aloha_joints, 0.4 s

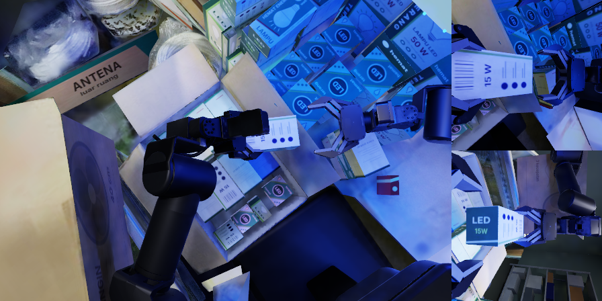R joints -17 -74 46 -124 -55 -7 15, 387 -100 294, 44 88 -17, 89 -45 0, 97. L joints -73 34 -70 -92 23 25 -79, 443 10 299, -30 -57 -77, -89 45 1, 66. Camera 386 133 1175, 8 -5 -100, -55 -83 0
[-1.273, 0.598, -1.224, -1.601, 0.400, 0.441, -1.386, 0.62, -0.293, -1.284, 0.809, -2.168, -0.957, -0.126, 0.261, 0.91]

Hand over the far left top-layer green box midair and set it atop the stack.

[-1.275, 0.598, -1.224, -1.600, 0.399, 0.441, -1.386, 0.58, -0.340, -1.178, 0.819, -2.156, -0.920, -0.029, 0.218, 0.81]
